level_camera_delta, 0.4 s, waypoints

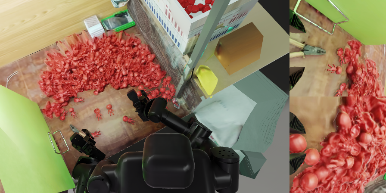R -51 1200 405, -14 69 71, 85 -29 44, 37. L -398 1137 125, -62 64 46, 62 4 78, 66. Camera 1220, -1 95 31, 100 1 0

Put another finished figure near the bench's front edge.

R499452496500500500463 L500500500500500500501
